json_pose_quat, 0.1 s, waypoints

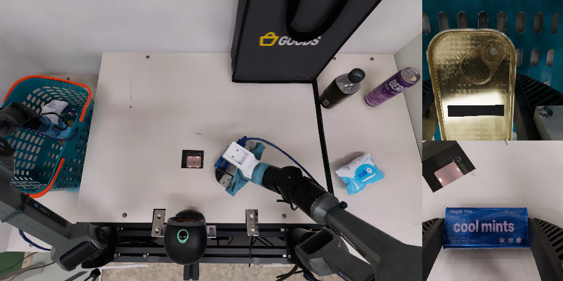R 234 -78 177, 36 51 -78, 82 -57 1, 78. L 352 510 35, 7 -4 -100, -24 -97 2, 56. Camera 107 -24 835, 28 0 -96, 1 -100 0
{"right": {"position": [0.234, -0.078, 0.177], "rotation": [0.149, -0.835, -0.441, -0.292], "gripper": 0.078}, "left": {"position": [0.352, 0.510, 0.035], "rotation": [0.014, 0.992, -0.118, 0.039], "gripper": 0.056}}

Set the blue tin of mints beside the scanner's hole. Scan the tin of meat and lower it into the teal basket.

{"right": {"position": [0.230, -0.081, 0.169], "rotation": [0.150, -0.839, -0.443, -0.277], "gripper": 0.043}, "left": {"position": [0.352, 0.511, 0.035], "rotation": [0.015, 0.992, -0.118, 0.039], "gripper": 0.022}}
